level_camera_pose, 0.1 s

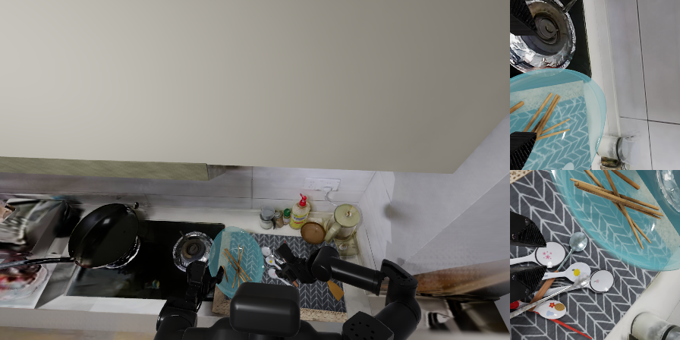R 144 1273 461, -32 89 33, 72 0 70, 22. L -185 1208 462, 14 57 81, 98 3 -19, 105. Camera 1390, 1 76 65, 100 -2 0
R536818365468589533572500570022 L454802365514557581598503481105

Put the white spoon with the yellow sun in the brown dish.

R541819365468589533571499570024
